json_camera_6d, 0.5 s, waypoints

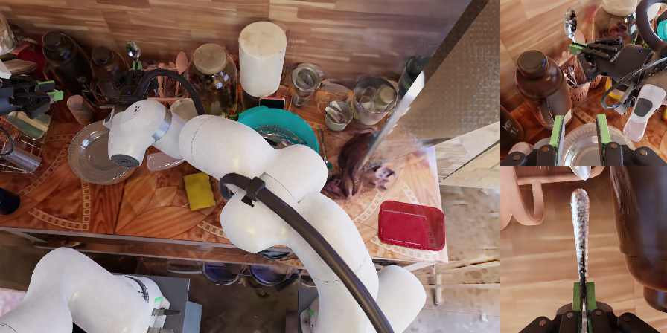R -327 -290 1089, -8 -82 57, -100 4 -8, 8. L -485 -187 923, 60 -31 73, 68 68 -27, 35. Camera 1150, 1 -37 -93
{"right": {"position": [-0.327, -0.290, 1.089], "rotation": [-0.040, 0.577, 0.816, -0.996, 0.044, -0.079], "gripper": 0.008}, "left": {"position": [-0.485, -0.187, 0.923], "rotation": [0.412, -0.664, -0.624, 0.682, 0.679, -0.272], "gripper": 0.035}}

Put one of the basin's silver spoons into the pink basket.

{"right": {"position": [-0.334, -0.263, 1.161], "rotation": [-0.023, 0.621, 0.783, -0.997, 0.040, -0.061], "gripper": 0.000}, "left": {"position": [-0.485, -0.188, 0.923], "rotation": [0.412, -0.664, -0.624, 0.682, 0.679, -0.272], "gripper": 0.035}}
